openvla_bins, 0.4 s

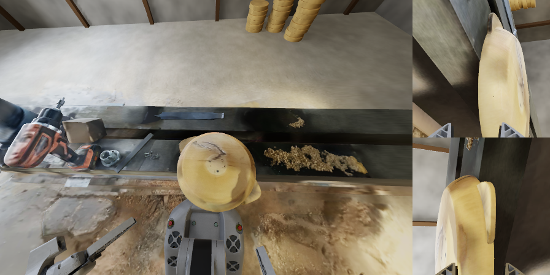R 165 349 373, -16 -67 73, 16 71 69, 37. L -254 286 416, 70 -41 58, 30 -57 -77, 37. Base. Camera 563, -2 -46 -89

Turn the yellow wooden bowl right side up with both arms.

128 128 128 128 128 128 80 128 128 128 128 128 128 81 143 123 128
